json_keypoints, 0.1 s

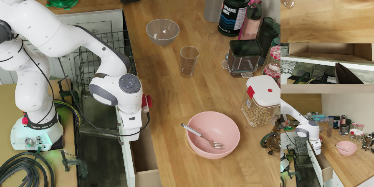R 329 -131 294, 1 24 -97, -3 -97 -24, 0. Camera 206 -950 1436, 13 65 -75, 98 -20 0
{"arm": {"points": [327.3, -159.7, 410.2, 328.9, -121.6, 296.0, 328.4, -141.0, 291.2]}}

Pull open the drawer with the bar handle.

{"arm": {"points": [345.4, -164.9, 414.1, 347.7, -132.4, 298.2, 346.9, -152.0, 294.4]}}
